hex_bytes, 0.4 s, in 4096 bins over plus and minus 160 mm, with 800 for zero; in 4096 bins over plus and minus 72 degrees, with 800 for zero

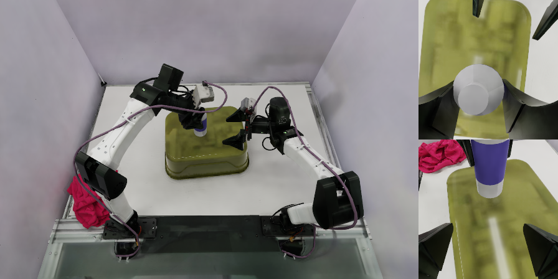R 60 712 464, -98 14 16, 16 2 99, 94. L -42 671 485, 74 65 17, 20 2 -98, 50. Camera 949, -1 86 51, 100 1 0

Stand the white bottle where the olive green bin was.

8108097FE7F88027EE0008007F57F48017FC804EA0
